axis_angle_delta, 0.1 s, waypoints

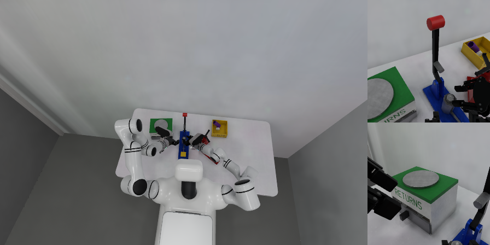R 440 36 107, 58 59 -56, 70 -71 -1, 35. L 385 112 200, 57 -34 -75, -46 -88 5, 49. Camera -170 18 1379, 51 3 -86, 6 -100 0

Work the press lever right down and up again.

right position: -2.6 -3.9 0.9; rotation: -0.07 0.03 -1.00 5.5; gripper: 3.6
left position: 4.0 -1.9 2.7; rotation: 0.21 0.47 0.86 7.5; gripper: 5.0
